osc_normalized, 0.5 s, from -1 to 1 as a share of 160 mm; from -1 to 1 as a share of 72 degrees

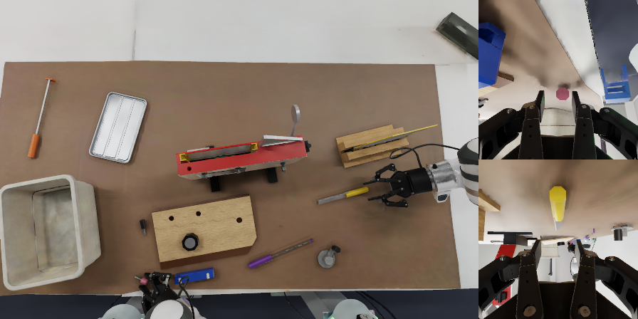R 456 -427 69, -21 85 -48, -97 -24 0, 47. L 172 298 20, 29 71 -64, -93 38 0, 38. Camera 451 16 885, 13 -3 -99, -1 -100 3

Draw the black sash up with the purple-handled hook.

[0.000, 0.000, 0.000, 0.000, 0.000, 0.000, -0.08, -0.003, -0.002, 0.000, 0.000, 0.000, 0.000, 0.13]
